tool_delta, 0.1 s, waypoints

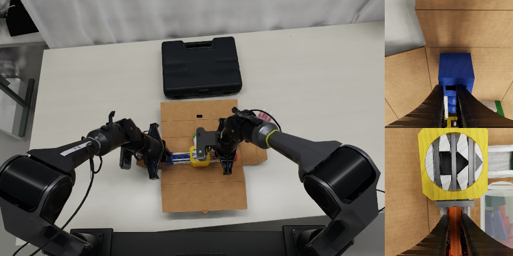R 65 816 266, -17 99 1, -4 -1 100, 9. L -93 816 253, 42 91 0, -6 3 100, 11. Camera 868, -2 92 39, 100 2 0

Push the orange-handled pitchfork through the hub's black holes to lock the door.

R521505496497503499491 L513488512505504500498
